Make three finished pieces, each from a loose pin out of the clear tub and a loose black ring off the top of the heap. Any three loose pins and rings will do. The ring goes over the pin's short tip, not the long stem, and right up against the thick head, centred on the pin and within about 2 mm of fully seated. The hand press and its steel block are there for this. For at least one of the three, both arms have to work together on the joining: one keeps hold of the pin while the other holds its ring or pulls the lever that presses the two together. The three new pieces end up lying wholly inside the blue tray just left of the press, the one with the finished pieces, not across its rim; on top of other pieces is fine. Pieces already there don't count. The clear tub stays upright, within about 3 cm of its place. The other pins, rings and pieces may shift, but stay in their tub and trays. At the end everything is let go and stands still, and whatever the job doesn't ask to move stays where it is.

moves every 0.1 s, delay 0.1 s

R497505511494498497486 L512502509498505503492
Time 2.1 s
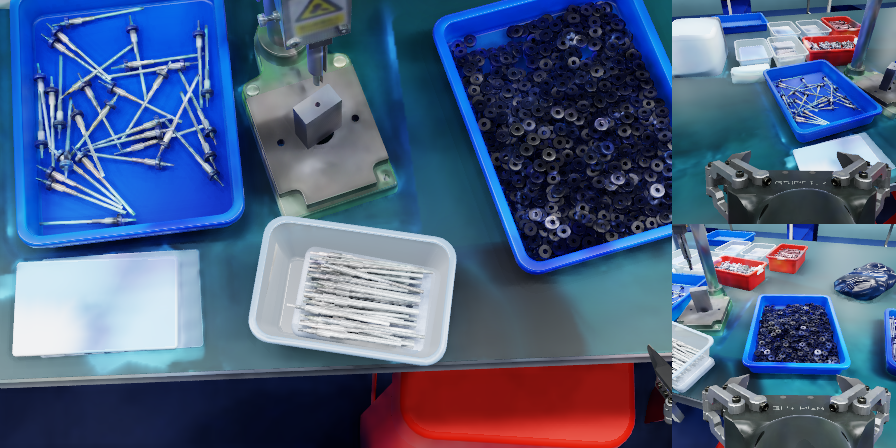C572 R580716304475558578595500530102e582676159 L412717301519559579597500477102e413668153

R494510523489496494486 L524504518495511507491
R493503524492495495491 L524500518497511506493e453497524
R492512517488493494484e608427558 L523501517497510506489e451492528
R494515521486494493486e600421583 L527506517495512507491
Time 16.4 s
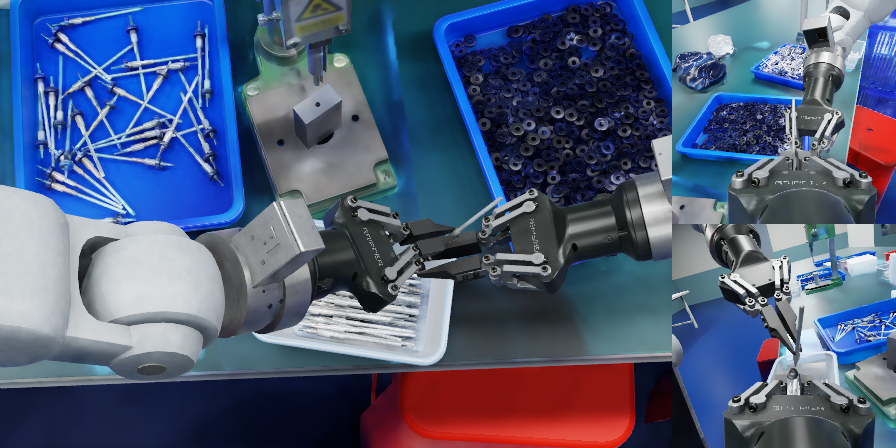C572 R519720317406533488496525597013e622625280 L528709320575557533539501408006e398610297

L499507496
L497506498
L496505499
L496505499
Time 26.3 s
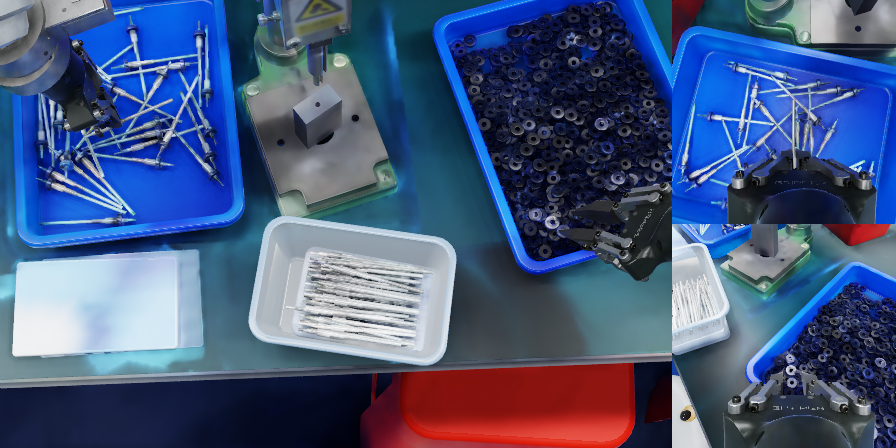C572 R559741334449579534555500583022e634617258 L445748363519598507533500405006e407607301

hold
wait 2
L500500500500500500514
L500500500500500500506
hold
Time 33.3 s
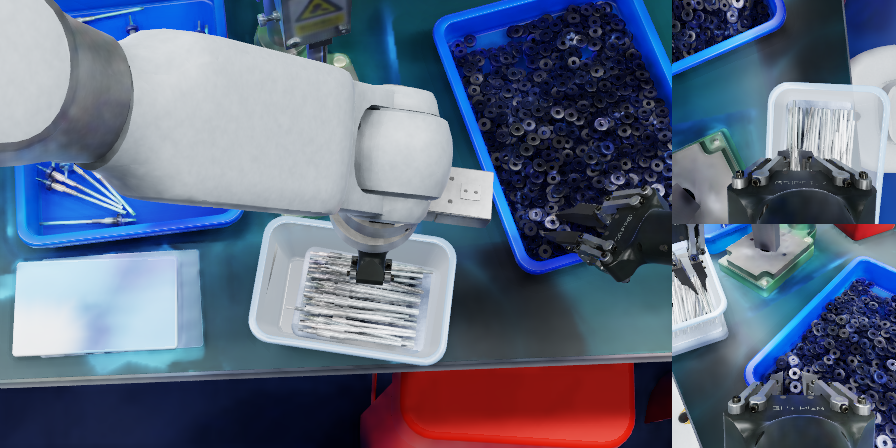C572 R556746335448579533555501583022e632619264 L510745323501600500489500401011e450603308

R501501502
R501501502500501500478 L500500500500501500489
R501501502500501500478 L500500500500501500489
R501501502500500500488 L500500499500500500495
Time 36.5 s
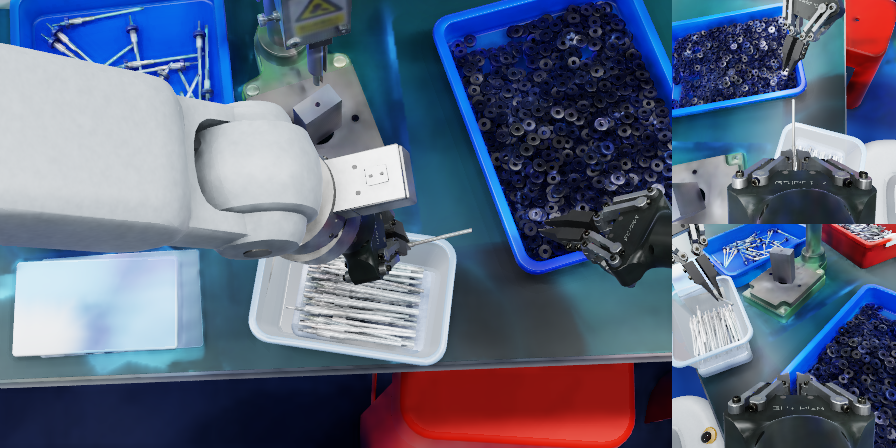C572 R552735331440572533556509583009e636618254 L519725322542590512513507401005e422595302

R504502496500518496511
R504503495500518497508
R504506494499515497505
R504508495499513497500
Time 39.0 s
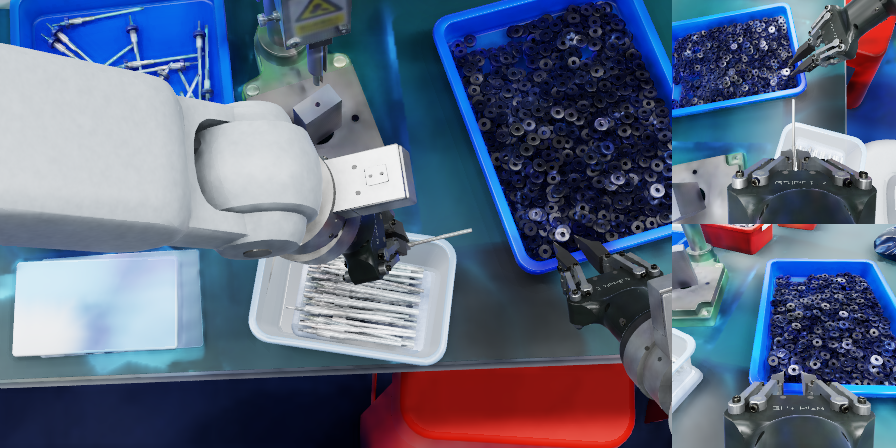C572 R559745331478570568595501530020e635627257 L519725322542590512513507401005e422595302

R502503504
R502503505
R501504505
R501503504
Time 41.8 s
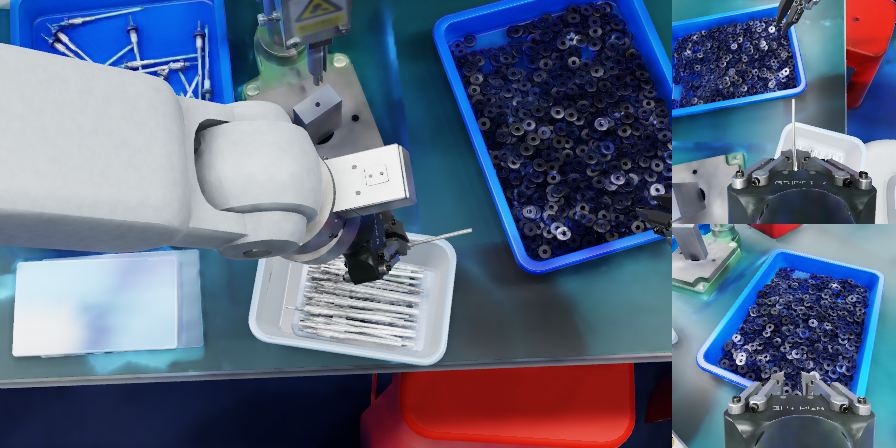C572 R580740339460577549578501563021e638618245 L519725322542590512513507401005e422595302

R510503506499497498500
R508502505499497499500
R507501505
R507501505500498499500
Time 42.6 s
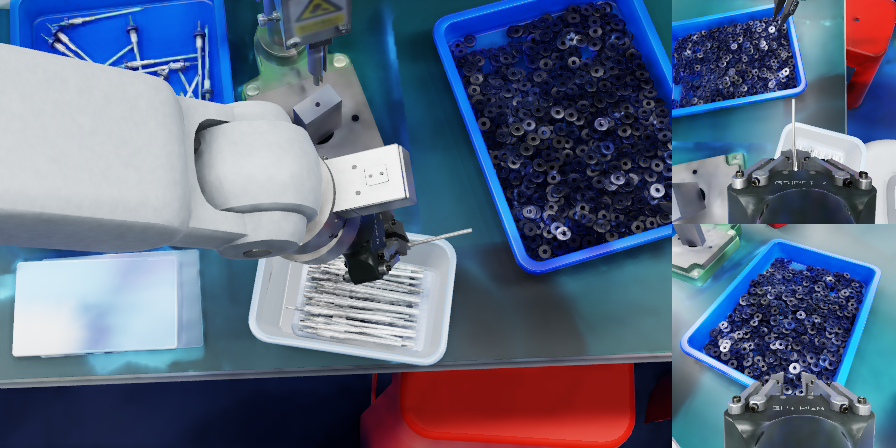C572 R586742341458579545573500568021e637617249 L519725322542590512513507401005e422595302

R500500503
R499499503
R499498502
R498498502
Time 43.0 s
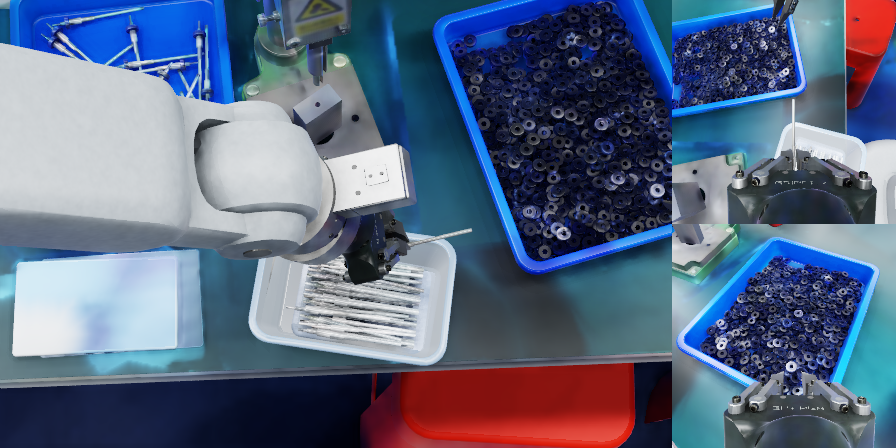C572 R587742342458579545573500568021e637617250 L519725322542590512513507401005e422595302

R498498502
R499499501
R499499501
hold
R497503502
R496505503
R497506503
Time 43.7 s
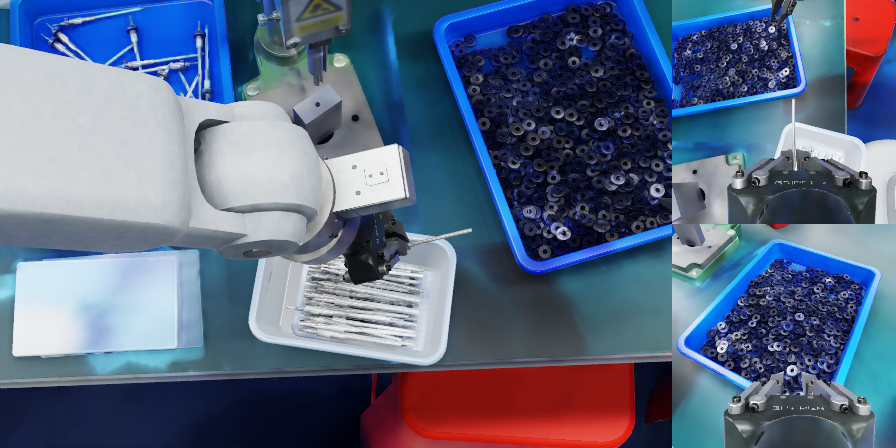C572 R585743342458579545573500569021e637617251 L519725322542590512513507401005e422595302

R499506504
R499505504
R500504503
R499504502
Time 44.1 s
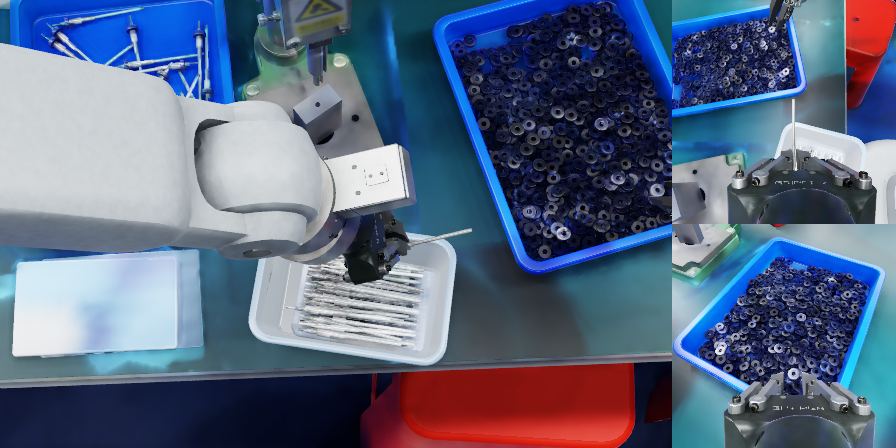C572 R584744344457579545573500569021e635617254 L519725322542590512513507401005e422595302

R499505503
R500503502
R502501501
R502501501500500500479
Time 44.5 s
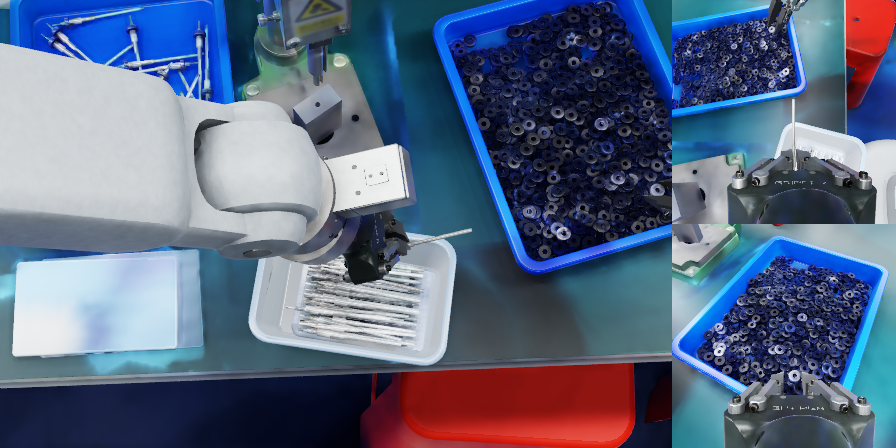C572 R583746344457579545573500569021e635617256 L519725322542590512513507401005e422595302

R502501501500500500479
R502501501499500500488
R501500500499500500488
R501500500500500500488
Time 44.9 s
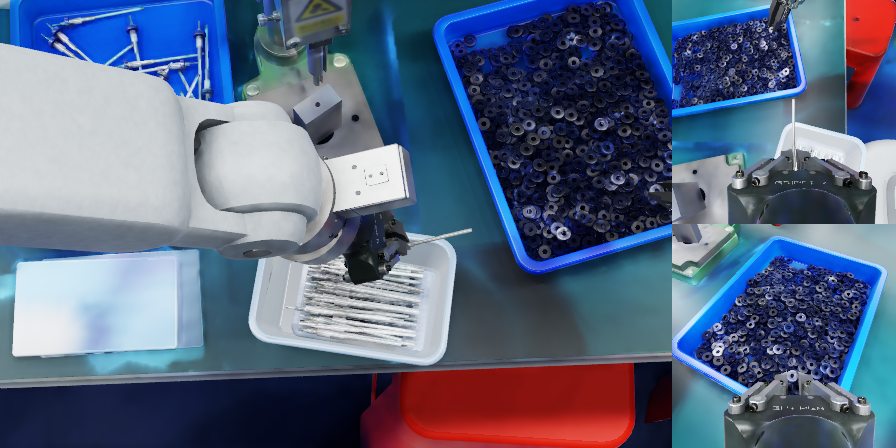C572 R584746344457579545573500569013e635617256 L519725322542590512513507401005e421595302

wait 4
R496486497500499501490 L503495500500498495496
R492472495500497502490 L507490499501495491495
R490471498500497503490 L505491496501496492495
R481483493500493507490 L507490492501497491495
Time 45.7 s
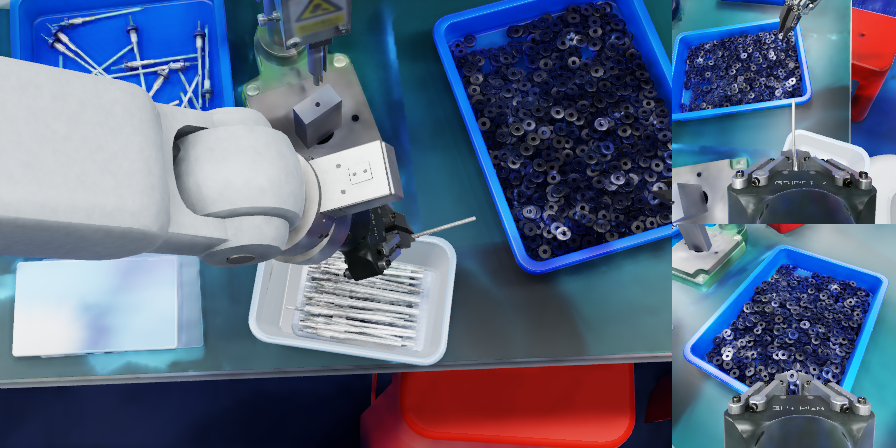C572 R582738343454578543571502571013e636616252 L520723323549586516518507402005e416596301

R471491485500489510490 L508488496501495489495
R480497488500492506490 L506492495500496492495
R479496489500491507490 L506491495501496491495
R471494485500488510490 L508487496501495488495
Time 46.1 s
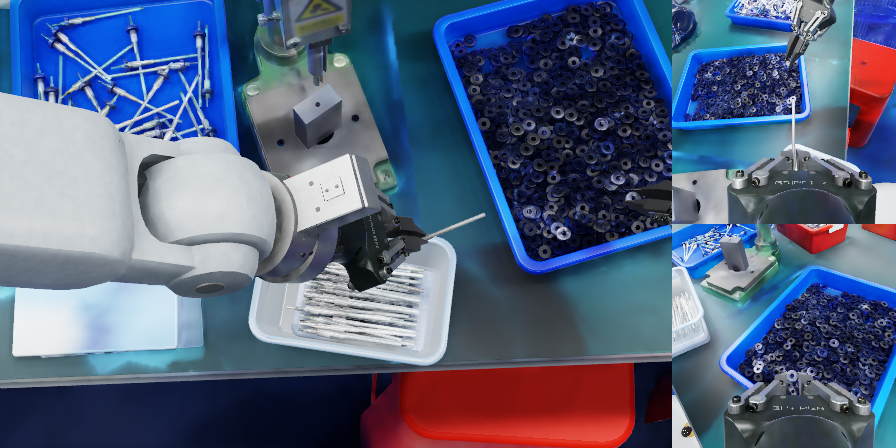C572 R573735338441572537560509579013e636616252 L523719322558579521525507403005e410599300

R480497489500491506490 L505492494500496492495
R479496489500491507490 L506491495501496492496
R472493486500489510490 L509487495501495489495
R479497488499492507490 L505492495500496492496
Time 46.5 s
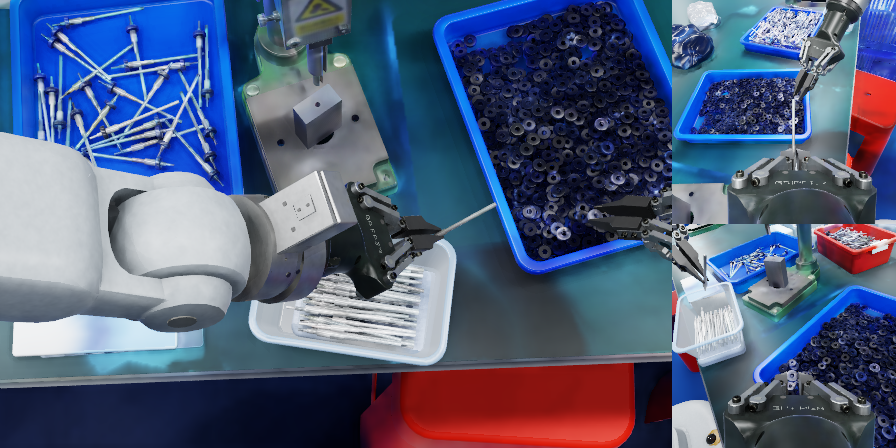C572 R560732331426562525544517588013e634618257 L526714322568568528534504406005e403604298

R479497488499491507490 L506491495501497492495
R472494486500488509490 L508486497502495489495
R478497490500491506490 L505491495500496491495e487517496
R478497489500491507490e494511513 L502497495499499496496e493510498
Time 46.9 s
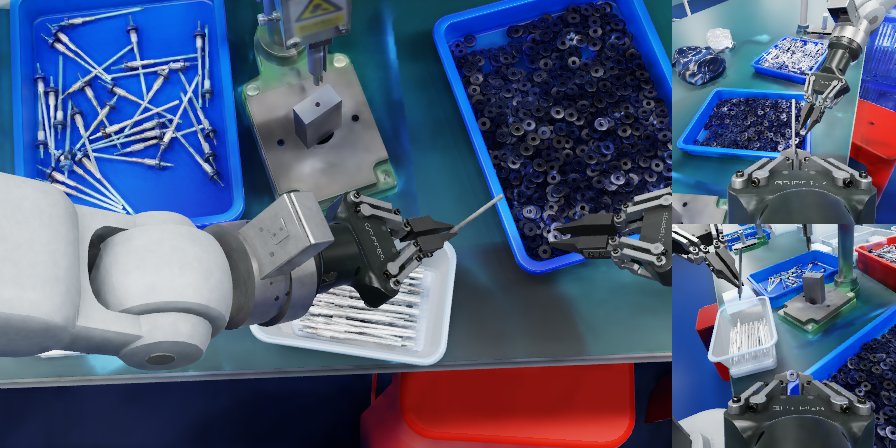C572 R551731326417554514529521593013e632620263 L528710320575558532539501408005e399609297

R472495485500488510490e492514517
R478497489499491507490
R478497489499491507490
R472493486500489510490
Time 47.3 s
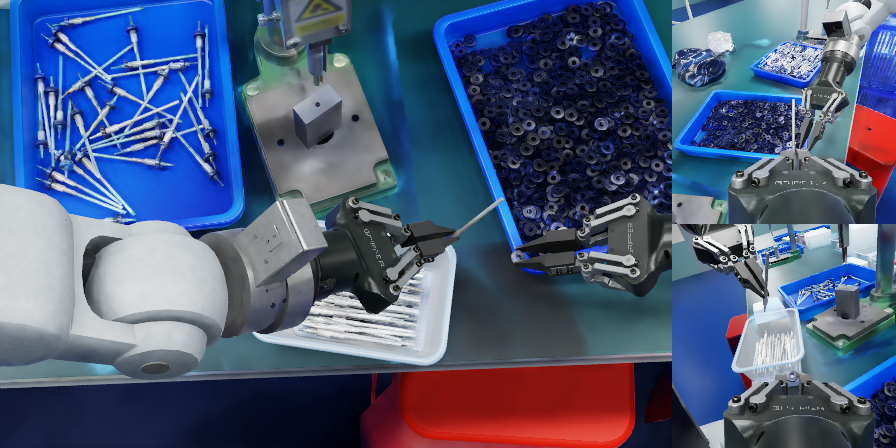C572 R542729321410545502514524596013e629624269 L528710320575558533540500408005e398610297

R477497489500491507490
R477495493500494505490
R474490494500494505490
R474489494500494505490
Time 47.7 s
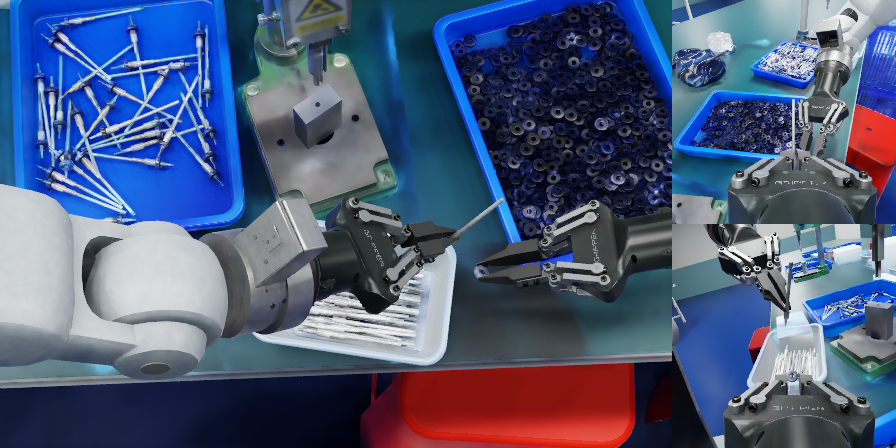C572 R533727317407536492501525597013e626627275 L528710320575558532540500408005e398610297

R479490497500497503490
R483491499
R485491501
R487492501
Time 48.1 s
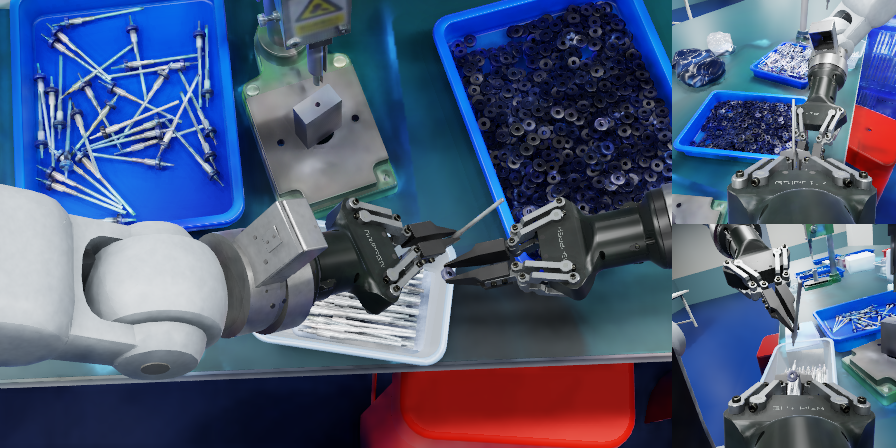C572 R526723316406533488496525597013e624627278 L528710320575558532540500408005e398610297

R490493500
R491494500
R492495501
R492495501
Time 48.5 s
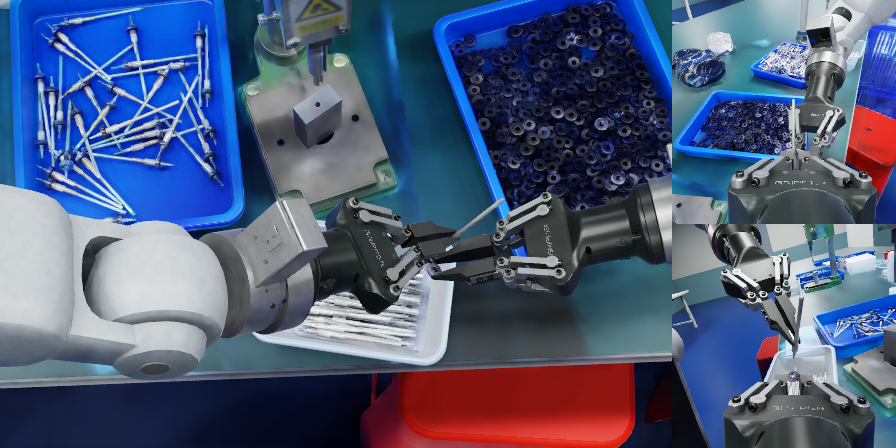C572 R522721316406532488496525597013e623626279 L528710320575558532540500408005e398610297

R492495501
R492495500
R495496500
R497497500
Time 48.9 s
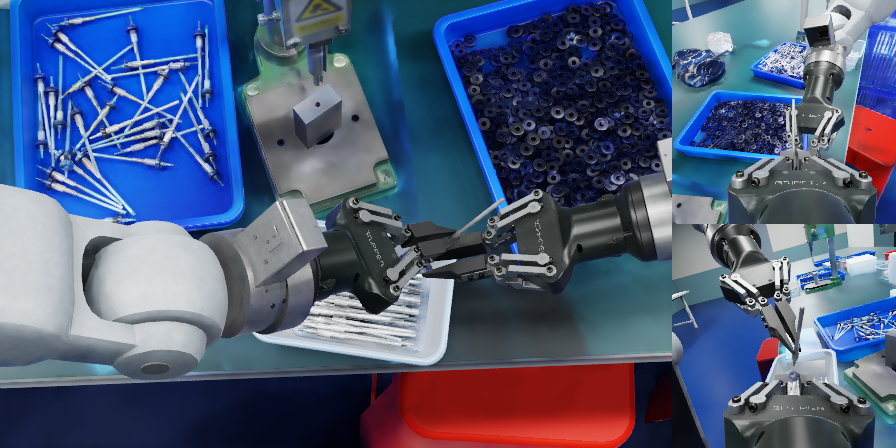C572 R520720317406532488496525597013e623626279 L528710320575558532540500408005e398610297

R497498500
R497499500
R498499500
hold
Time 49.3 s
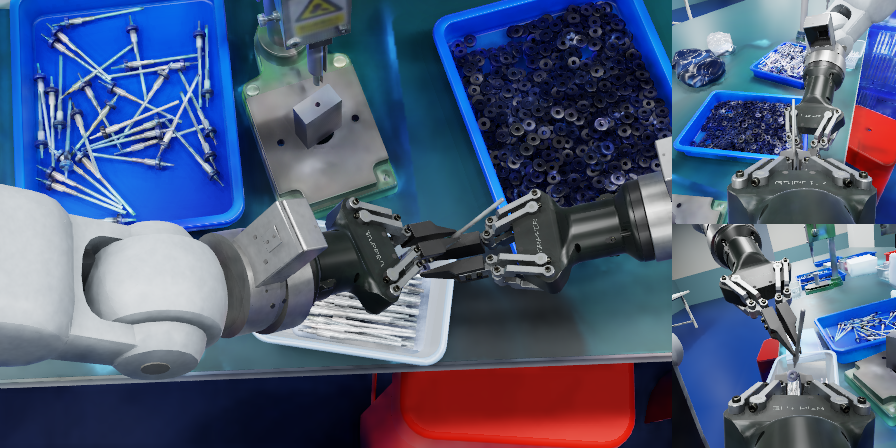C572 R520720316406532488496524597013e623626279 L528710320575558532540500408005e398611297

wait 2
L501502499
L501504498
L501507497
L500508496
L498507497
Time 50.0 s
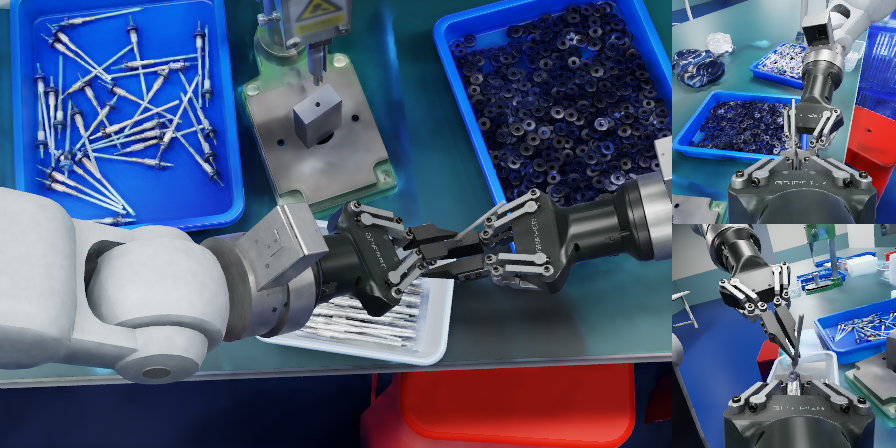C572 R520720316406532488496524597013e623626279 L529711319575557532540500408005e398611297

L497506498
L497506499
L496506499
L496506499
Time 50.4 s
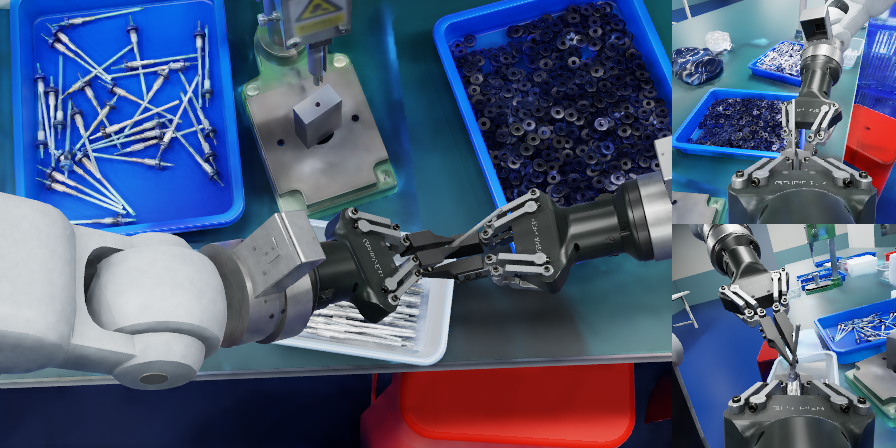C572 R520720316406532488496524597013e623626279 L528712319575557532539500408005e398612298

L496507498
L495508498
L496506499
L498503500
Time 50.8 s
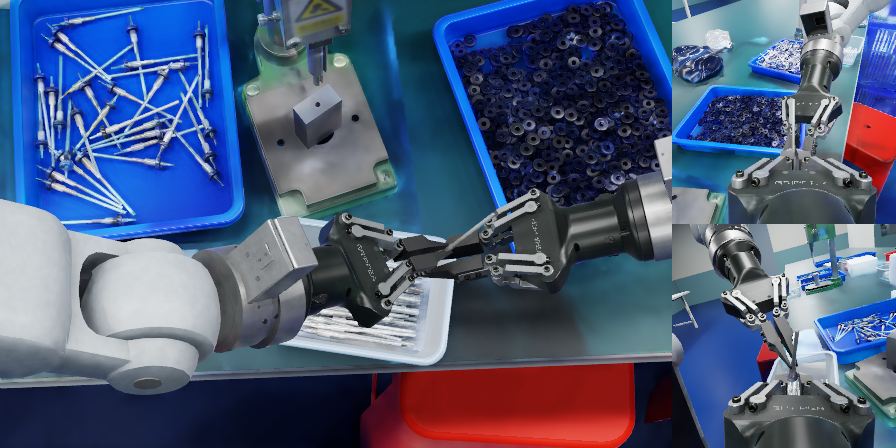C572 R520720316406532488496524597013e623626279 L527714318575557532539500408005e398613297

L499502501
L499502501
L499502500
L499502500
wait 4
L498503499
L497505499
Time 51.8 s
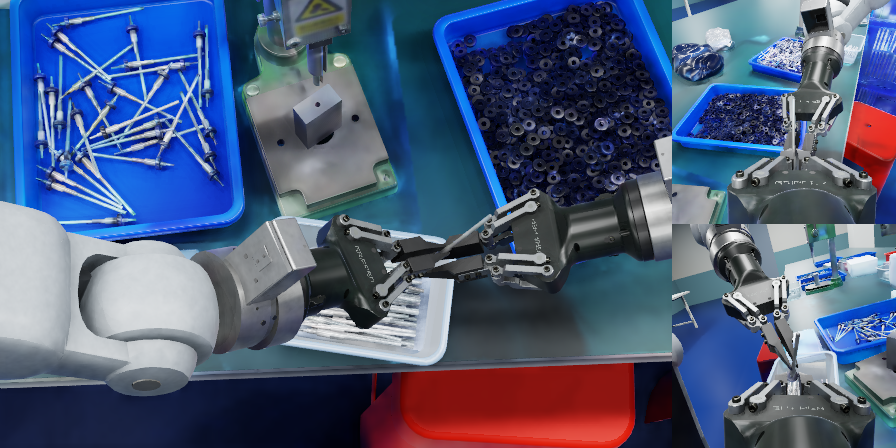C572 R520720316406532488496524597013e623626279 L526714318575557532540500408005e398613297

L496506499
L496506498
L494508498
L494509497
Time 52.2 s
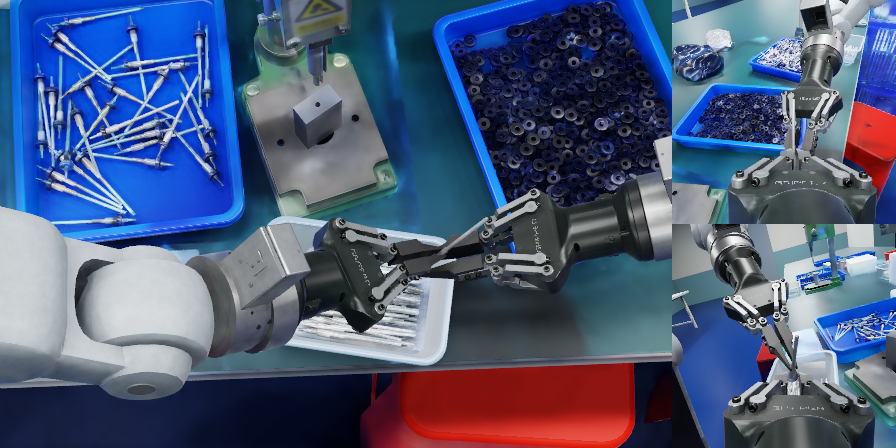C572 R520720317406532488496525597013e623626279 L526716318576557533539500408005e397614297

L495508498
L495508498
L495507498
L497504499
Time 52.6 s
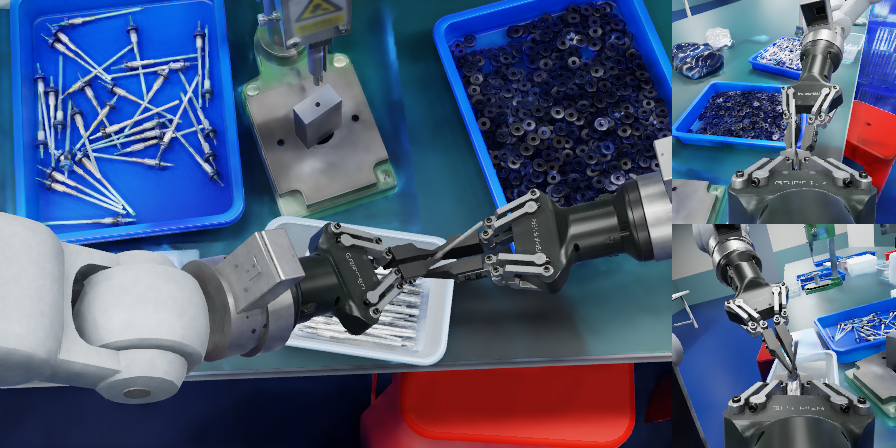C572 R520720316406532488496525597013e623626279 L525717317576557533539500408005e397615297

L497504499
L497504499
L497504499
L498504499
L498503499
L498503499
L498503499
L498503499
L498503499
L498503499
R500499501500500500514 L499502500
R500499501500500500509 L499501500
R500500501500500500506
R501503499 L504494501
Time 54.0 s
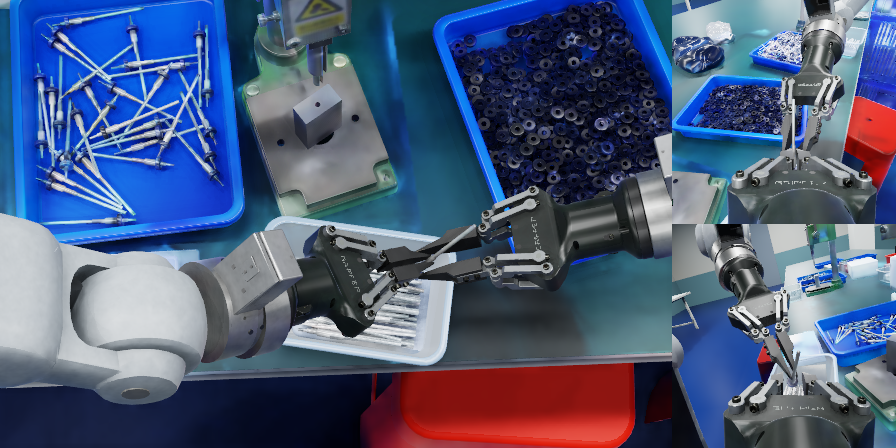C572 R519719317406532488496524597021e623626279 L523719317574558532540500408005e397615297

R516504501 L502488503500501501496
R531504503500501498500 L500482505500501503496
R540505507 L500477508500501502496
R524503505 L502484503
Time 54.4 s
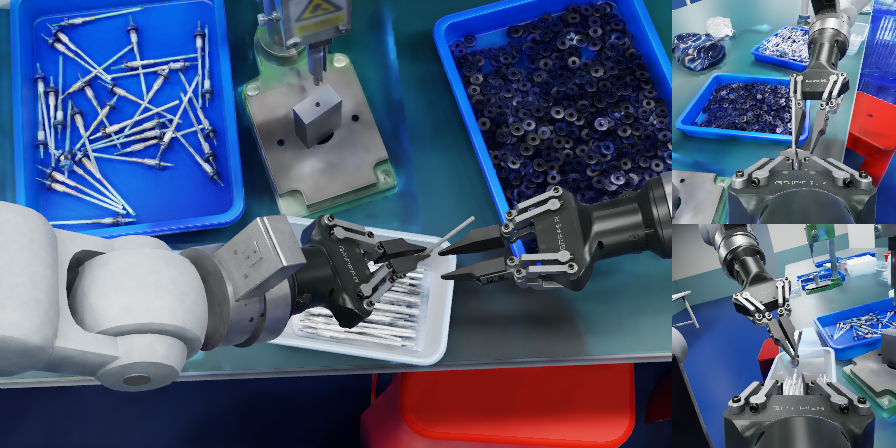C572 R529719317406533488496524597021e625625276 L522715318572562531539500408005e396610295

R518504512500505496500 L488493503500501503496
R519505517500507493500 L473500500498501507496
R523506519501509491500 L467500503497501508496
R515503512501506494500 L480498501498501504496
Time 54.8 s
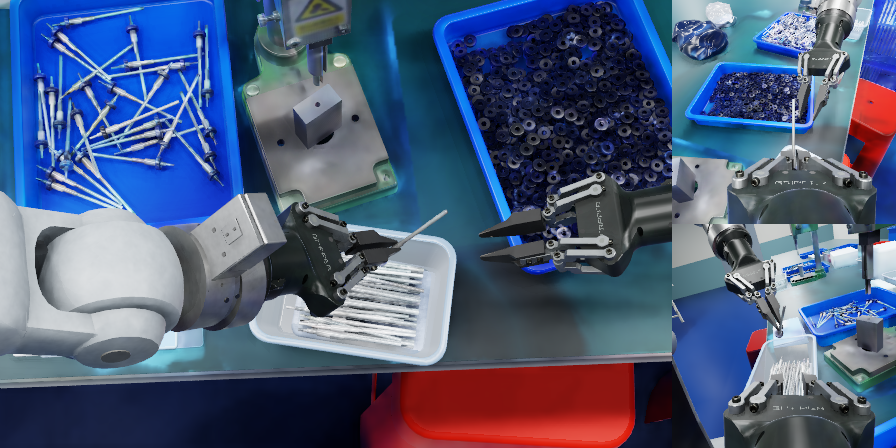C572 R535721323408539495505524597021e627623273 L514715319567568528538500408005e392606292

R515503512500506494500 L479498503499500504496e487494486
R518506517500507492500 L471500501498501507496
R521505520501508492500 L468499503498501508496
R514503513500506495500e506498490 L481498503499501505496
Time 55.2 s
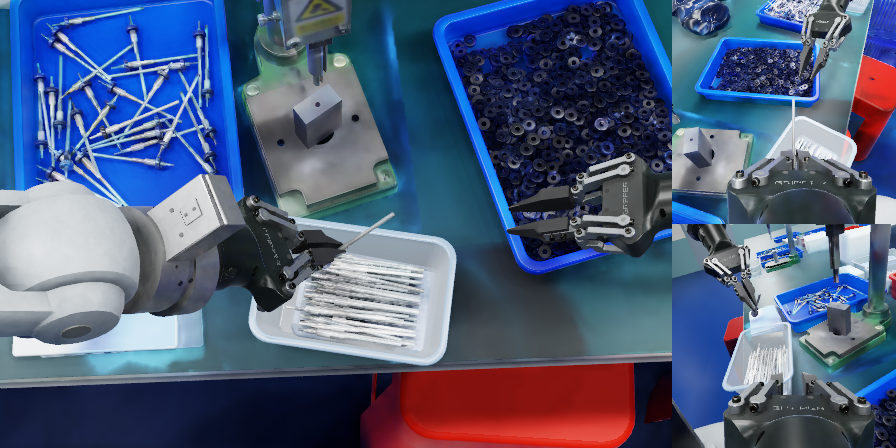C572 R542722330412548505517522596021e629620269 L502717319560576525538500407005e387602286

R515504512500506494500e506499489 L480499506499501505496
R519505518501508492500 L471501507498502507496
R521504522501509491500 L467502510498501508496e492493487
R513503512500505495500 L481500508499500505496e495497493
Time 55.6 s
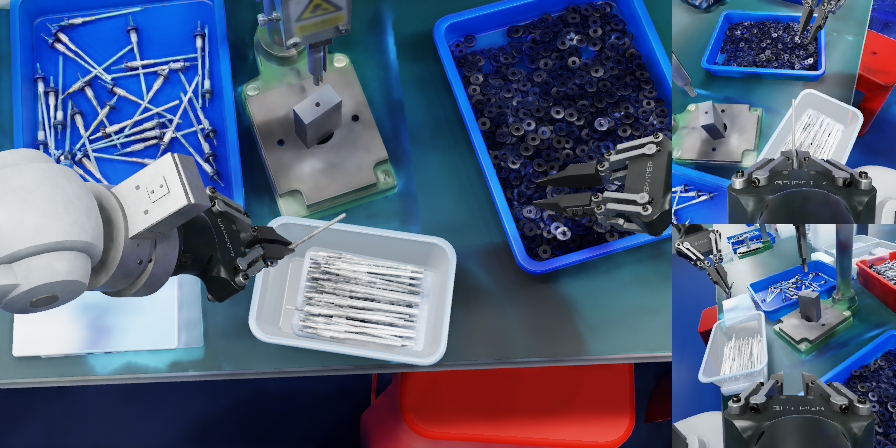C572 R549724337419557514529519594021e631619266 L490718320552583520536500407005e385598281

R513503511500505495500 L484500512499500503496
R520506518500508492500 L476503515498501505496
R523505522501509491500 L470505521499501507496
R522505520501509491500 L473506524499501506496
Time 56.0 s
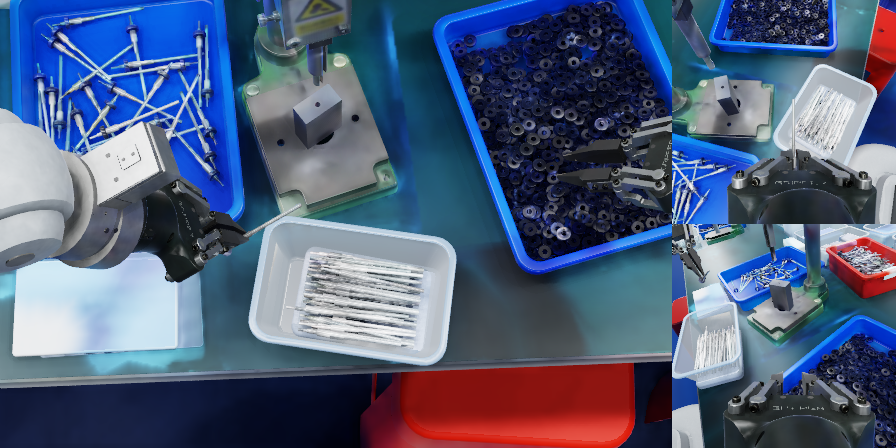C572 R558726345428565524542514590021e631616264 L478721325544588516535500406005e384596280

R521506519501509491500 L476507527499501505496
R521506519501509491500 L476508529499500506496e516490511
R513504511500505494500 L485505519500500504496e515489509
R511504510500505495500 L486503520500501503496
